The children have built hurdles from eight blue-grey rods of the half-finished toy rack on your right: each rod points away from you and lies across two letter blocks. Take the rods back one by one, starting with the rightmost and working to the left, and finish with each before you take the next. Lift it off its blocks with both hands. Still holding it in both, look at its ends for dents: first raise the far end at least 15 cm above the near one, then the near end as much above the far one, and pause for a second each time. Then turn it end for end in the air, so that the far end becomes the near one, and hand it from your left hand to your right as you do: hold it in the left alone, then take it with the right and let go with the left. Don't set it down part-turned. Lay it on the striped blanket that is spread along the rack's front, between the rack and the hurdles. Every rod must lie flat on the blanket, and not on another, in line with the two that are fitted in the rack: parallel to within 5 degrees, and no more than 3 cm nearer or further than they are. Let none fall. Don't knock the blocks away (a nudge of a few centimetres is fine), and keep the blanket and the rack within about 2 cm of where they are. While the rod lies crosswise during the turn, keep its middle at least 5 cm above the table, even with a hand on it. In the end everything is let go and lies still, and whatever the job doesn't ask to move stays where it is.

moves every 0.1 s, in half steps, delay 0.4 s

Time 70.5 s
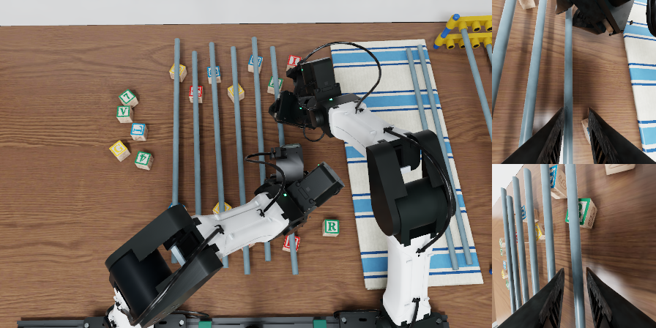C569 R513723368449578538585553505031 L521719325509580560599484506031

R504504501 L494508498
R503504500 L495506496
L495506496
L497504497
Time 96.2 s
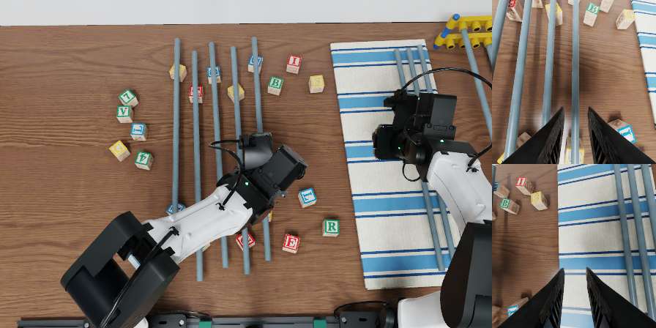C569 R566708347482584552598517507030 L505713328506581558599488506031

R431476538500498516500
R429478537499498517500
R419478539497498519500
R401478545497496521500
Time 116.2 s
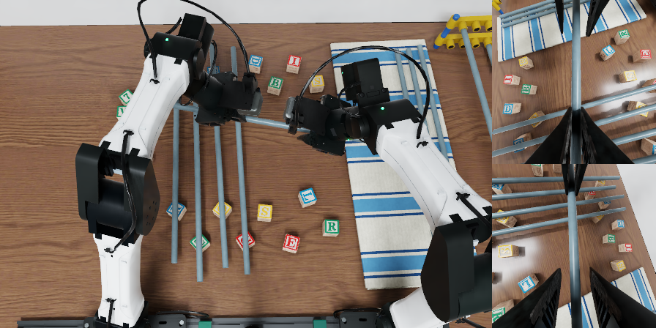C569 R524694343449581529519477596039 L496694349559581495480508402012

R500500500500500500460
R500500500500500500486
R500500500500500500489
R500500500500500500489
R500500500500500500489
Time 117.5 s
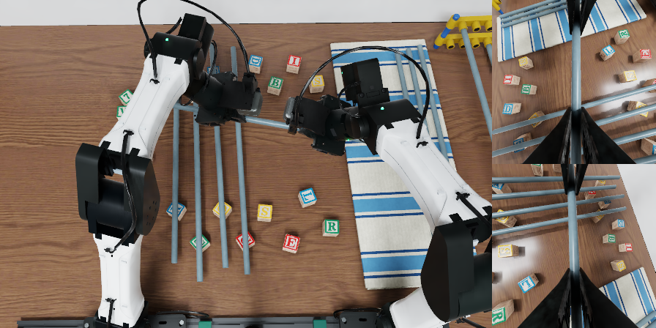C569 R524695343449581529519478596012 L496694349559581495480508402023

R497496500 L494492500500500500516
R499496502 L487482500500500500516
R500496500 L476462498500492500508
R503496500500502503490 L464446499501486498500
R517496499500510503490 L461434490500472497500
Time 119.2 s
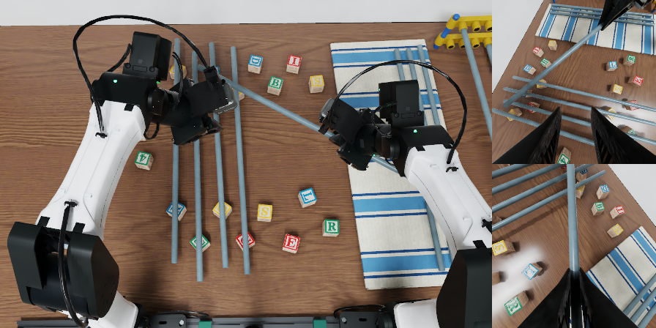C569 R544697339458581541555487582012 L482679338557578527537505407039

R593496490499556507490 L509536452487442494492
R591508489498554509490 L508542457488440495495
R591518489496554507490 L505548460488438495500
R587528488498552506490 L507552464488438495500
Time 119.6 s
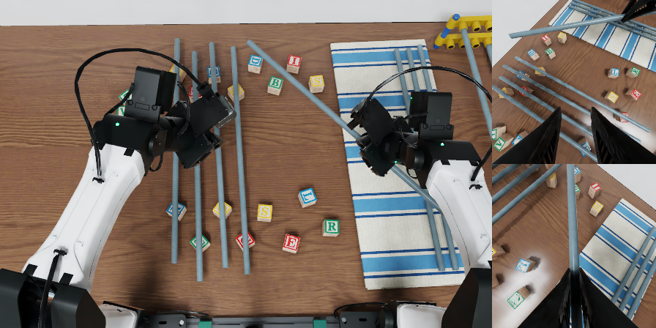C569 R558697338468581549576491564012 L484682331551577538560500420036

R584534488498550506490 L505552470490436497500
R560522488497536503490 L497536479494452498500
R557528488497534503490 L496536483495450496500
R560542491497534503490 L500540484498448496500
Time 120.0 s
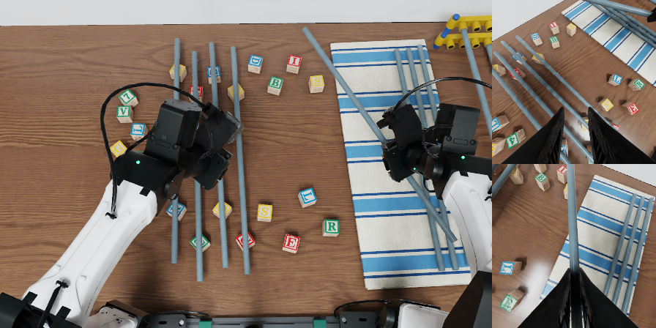C569 R571701336479581554591496542012 L487690326542578546578495438031

R552538489495528503490 L501532483497460497500
R549550486492528503490 L497542485496456499500
R547550491497528503490 L501550490496452499500
R543544490496524502490 L499550486494460500500
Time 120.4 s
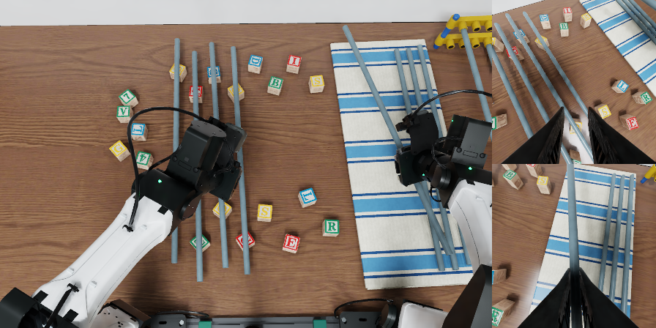C569 R580706336487581558597498525012 L490696323532579552590491457031

R533548486493520502490 L495552488494458500500
R525542492497514500490 L494544492498458499500
R525542492497512500490 L498546490498460499500
R520532488497510500490 L491536489499470502500
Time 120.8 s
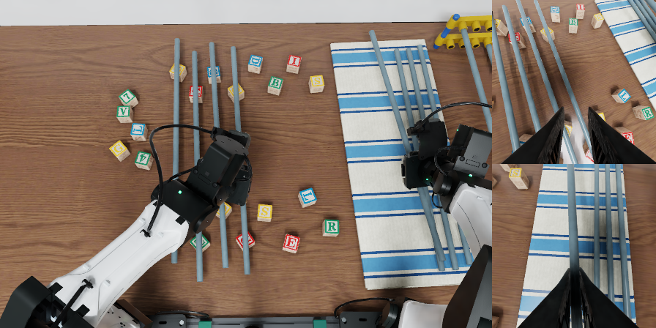C569 R586714334492582556599501513012 L492701322524581554596489475031

R518526492498508499490 L489530491499474502500
R515522495498506499490 L491526492502476501500
R514524493498506499490 L494526492502478501500
R514524493 L495524490502478501500
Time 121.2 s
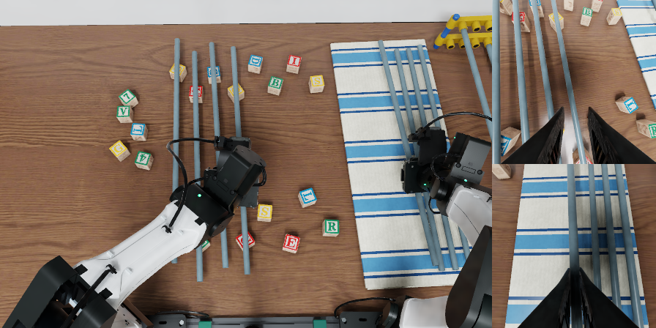C569 R588721334494583556600502509012 L494707322516581556599487491031

R514518493 L494520492500482503500
R514516493 L495518493503486503500
R514516493 L497514495503490503500
R515518495 L498514496503492503500
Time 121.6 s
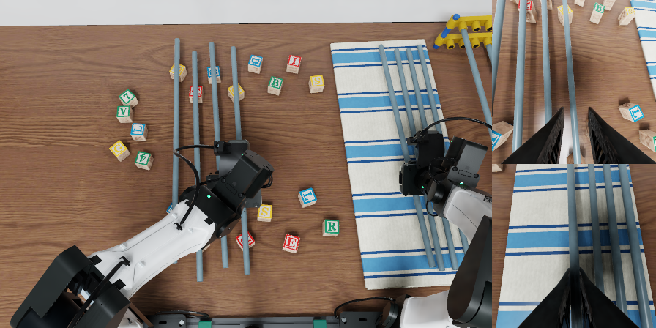C569 R588724334494582557600501508012 L494710322510582557599487501031

R514516493 L497512495503494503500
R514510493 L497506495503496503500
R514504493 L497502495
R514504493 L497502495
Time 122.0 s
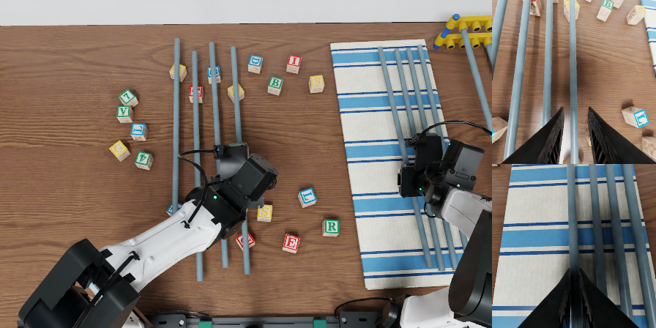C569 R588726334494582557600501508012 L494712321507582556599487506031

R514504493 L497502495
R512504495 L497502495
R508504497 L497502495
R504502498 L494504495
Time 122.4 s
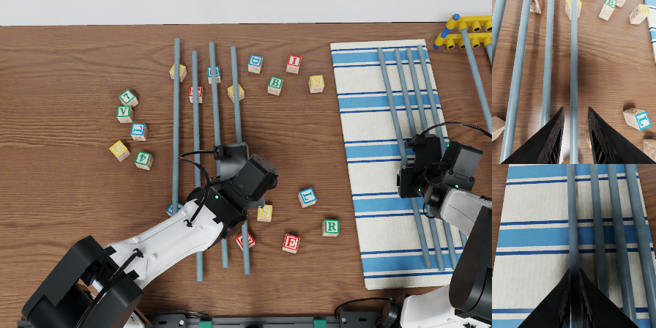C569 R588727334494582557600501508012 L494713322507582556599486508031

R501502498 L494504495
L495504496
hold
hold
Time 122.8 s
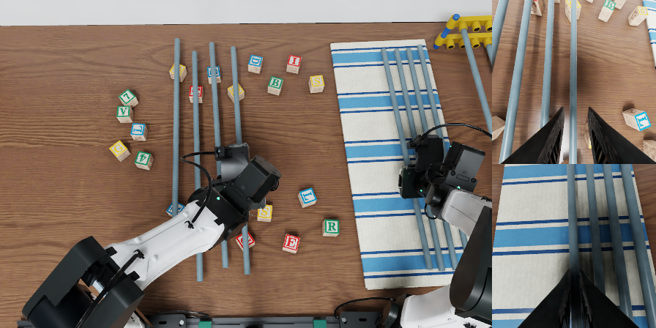C569 R589727333495582557600501507012 L494713321506582558599487508031

hold
hold
R501502498498500499514
R501502498498500499506
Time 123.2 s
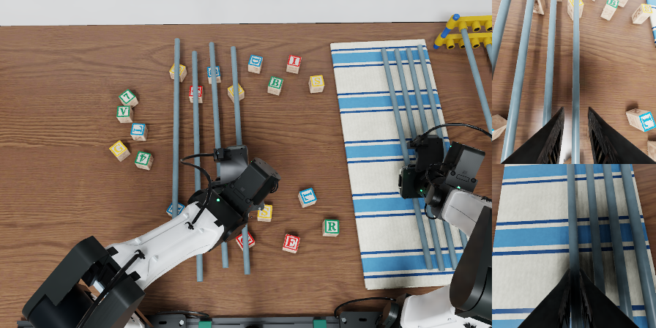C569 R589727333495582557600501507012 L493713321505582557599488508031

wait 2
R496498502
R497498500
hold
R499486504504498501500
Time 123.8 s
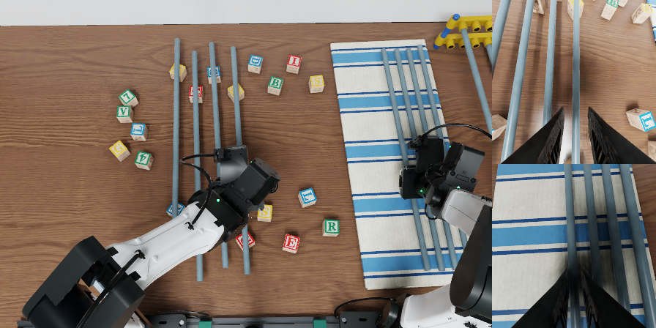C569 R590727333497583556600500506018 L493713321505582557599488508031

R501472508508498499500
R503450515515498495500
R506428524522498493500
R485414530520498496500
R463414528513498500500
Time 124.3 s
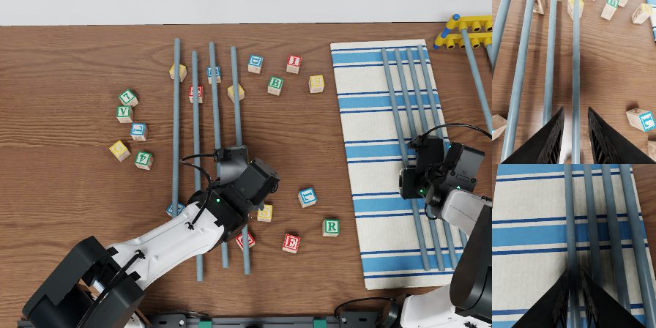C569 R590727333497583556600500506018 L493713321505582557599488508031

R461422533510498501500
R450420549513498503500
R439424553510500506500
R425428554509500511500
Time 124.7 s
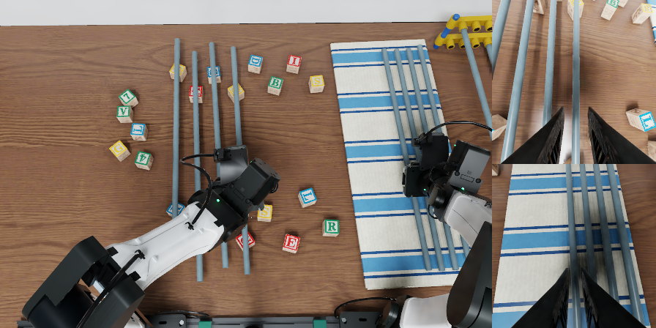C569 R588721332497582557600500506018 L493713321505582558599488508031

R446434548512502508500
R443438548511504509513
R434442546507502511513
R419440552507500514507
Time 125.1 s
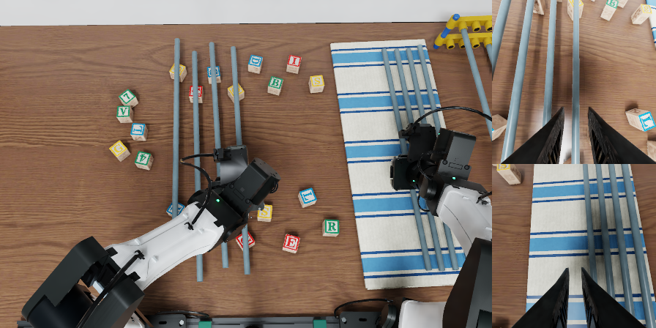C569 R577716335492583555600505508018 L493713321505582558599488508031

R438450545508502512500
R435462542504502514500 L500498500
R427470540500502516500
R411466545500500518500
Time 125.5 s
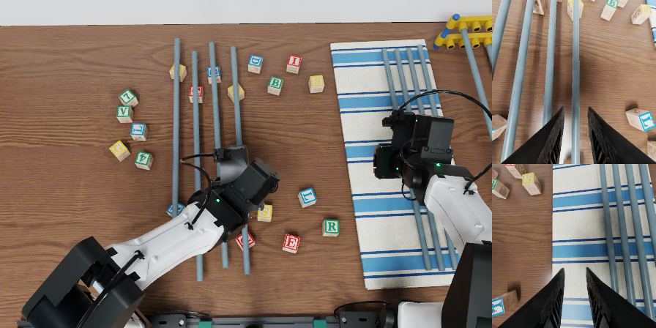C569 R567710340487583554599510508030 L493713321505582558599488508031

R432466539503500515500
R431466538503500515500
R421468540500500516500
R403470543500498518500
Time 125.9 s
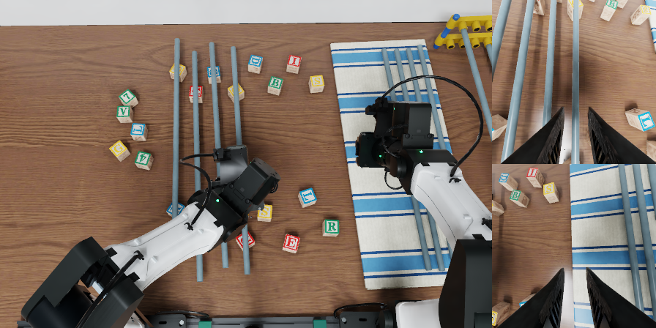C569 R557709343481584551598517508031 L493713321505581558599488508031

R423470537501500517500
R425472533500500518500
R415472535499498520500
R397474538497496521500
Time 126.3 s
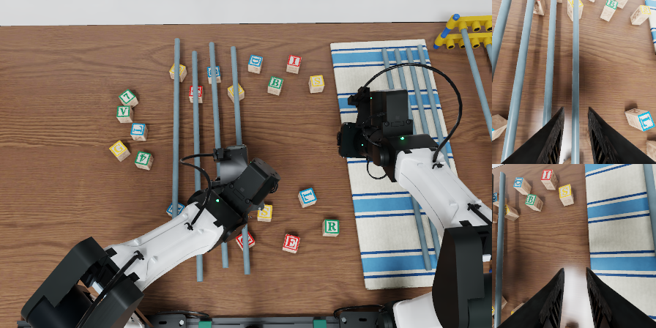C569 R546708347476584548597523507031 L493713321505581558599488508031

R416474531500496518500
R416476531500498518500
R410478531499498520500
R394480535499496523500
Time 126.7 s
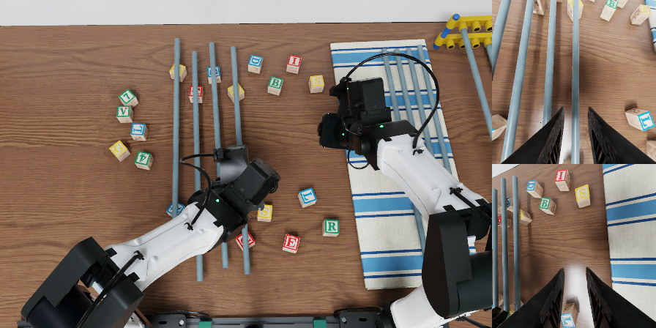C569 R536708351471584545595529505031 L493713321505582558599488508031

R413480525499496520500
R414482524500496518500
R407482529500496518500
R397484531499494520500
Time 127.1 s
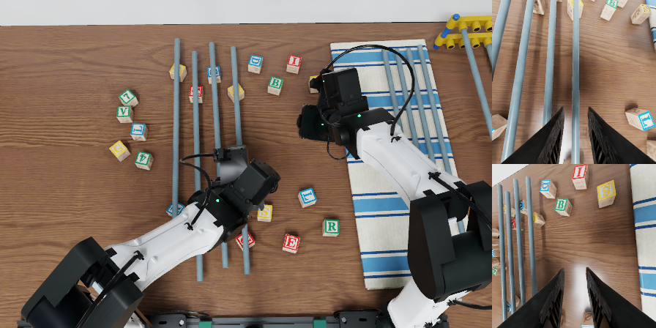C569 R525708354466584543593536504031 L493713321505582558599488508031

R411484524500494518500
R424486522503496515500
R431488520504496514500
R431488520505496512500
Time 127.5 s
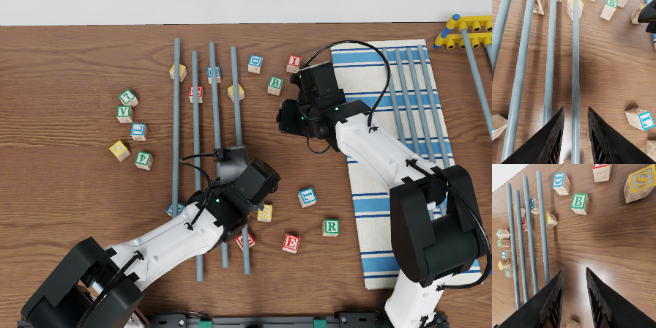C569 R513710357461583540591541503031 L493713321505582558599488508031

R438488518504496511500
R443484517505496510500
R449482520507496511500
R457478516508496509500
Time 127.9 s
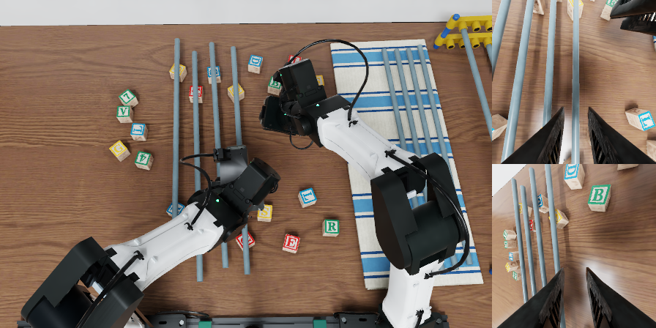C569 R506712358458582538589545502031 L493713321505582558599488508031

R459482515506496508500
R459484515508496506500
R457486513508494506500
R458488512508494506500
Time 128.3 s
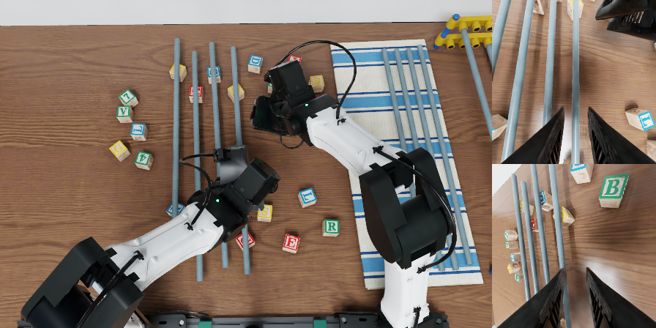C569 R502714359457582537589546501031 L493713321505582558599488508031

R464484514508496506500
R466478515509496505500
R469476515509496505500
R469474515510496506500
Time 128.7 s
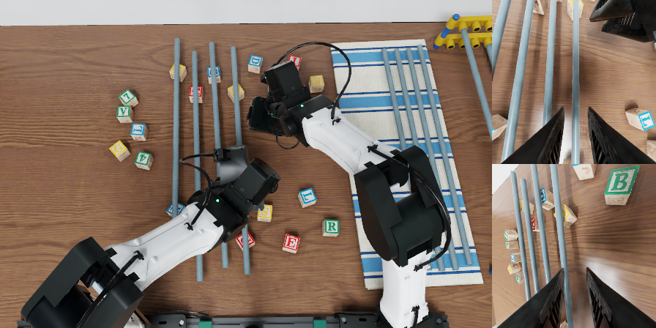C569 R500716359456582537588547501031 L493713321505582558599488508031

R473478513509496505500
R473478513509496505500
R478482510506496505500
R486490507
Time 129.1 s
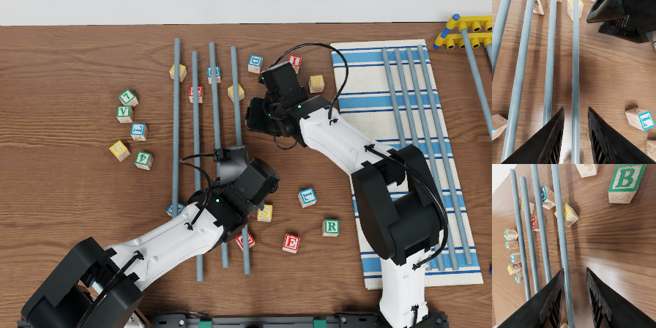C569 R499716359456582537588547501031 L493713321505582558599488508031

R495496503
hold
hold
hold
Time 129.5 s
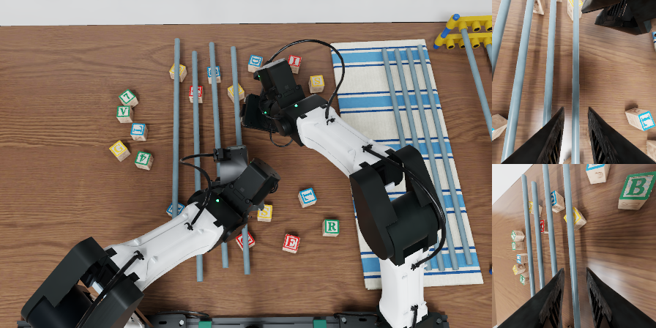C569 R496713361454580539587549504031 L493713321505582558599488508031

hold
R497502500 L502504501
R495506503 L500506503
R489516507 L499514510
R487524510 L498522514501500498500
R482532511 L499534517
R482532511 L491548513496500505500
